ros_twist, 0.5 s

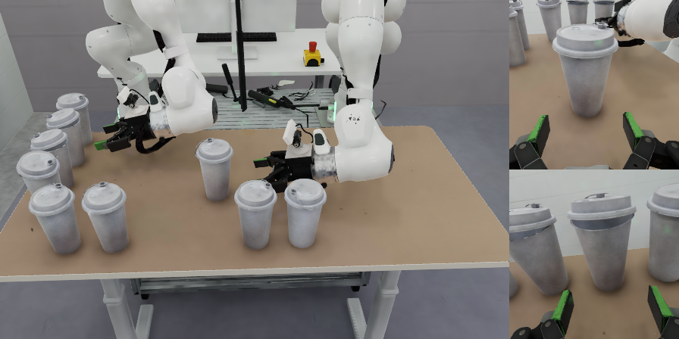R 411 -422 78, -3 -97 -26, -100 3 0, 81. L 603 -2 77, -21 -94 -26, -98 21 0, 81. Camera 1487 -26 729, -81 3 -58, 4 100 0

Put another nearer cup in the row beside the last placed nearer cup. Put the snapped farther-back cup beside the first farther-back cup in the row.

right_twist: {linear: {x: -0.001, y: -0.074, z: -0.027}, angular: {x: 0.00, y: 0.00, z: 0.00}}
right_gripper: {position: 0.081}
left_twist: {linear: {x: -0.018, y: -0.076, z: -0.028}, angular: {x: 0.00, y: 0.00, z: 0.00}}
left_gripper: {position: 0.081}
